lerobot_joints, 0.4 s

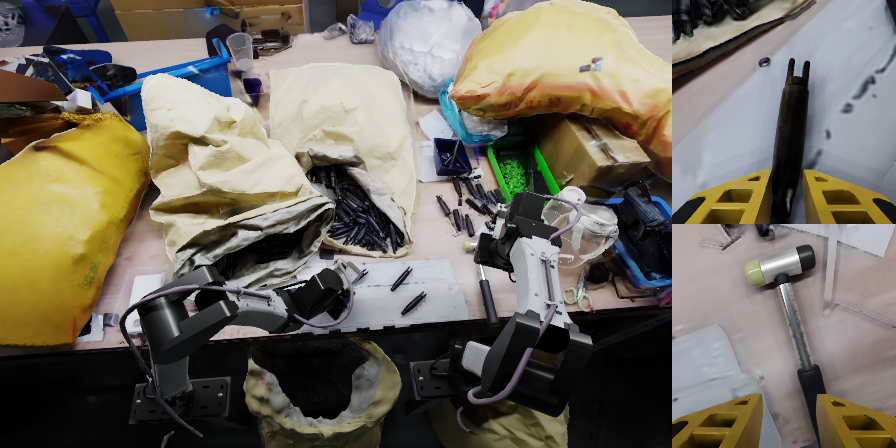R joints -24 70 51 -52 -1 -4, 237 -413 121, 30 -11 -95, -35 -94 0, 26. L joints -63 110 46 22 -10 -9, 232 -73 17, 50 -56 -66, -76 -65 -2, 14. Camera -130 -25 922, 52 -4 -85, -8 -100 0
{"right_j1.pos": -24.4, "right_j2.pos": 70.0, "right_j3.pos": 50.9, "right_j4.pos": -52.4, "right_j5.pos": -0.8, "right_j6.pos": -3.9, "right_grip.pos": 27, "left_j1.pos": -62.9, "left_j2.pos": 110.3, "left_j3.pos": 45.7, "left_j4.pos": 22.3, "left_j5.pos": -10.0, "left_j6.pos": -8.6, "left_grip.pos": 15}

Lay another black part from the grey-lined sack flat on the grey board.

{"right_j1.pos": -24.4, "right_j2.pos": 70.0, "right_j3.pos": 50.9, "right_j4.pos": -52.4, "right_j5.pos": -0.8, "right_j6.pos": -3.9, "right_grip.pos": 27, "left_j1.pos": -62.9, "left_j2.pos": 110.3, "left_j3.pos": 45.7, "left_j4.pos": 22.6, "left_j5.pos": -10.0, "left_j6.pos": -8.6, "left_grip.pos": 29}
